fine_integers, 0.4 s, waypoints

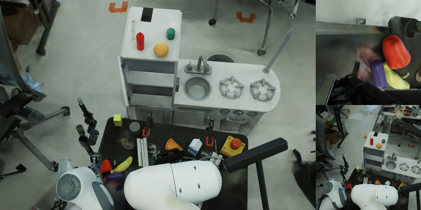R 63 272 -42, 34 0 -94, 94 10 34, 88. Camera -190 7 1106, 45 8 -89, 17 -98 0
6330,27225,-4238,19259,21228,3410,8780

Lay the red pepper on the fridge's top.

7168,27559,-3918,19503,20971,3968,8780
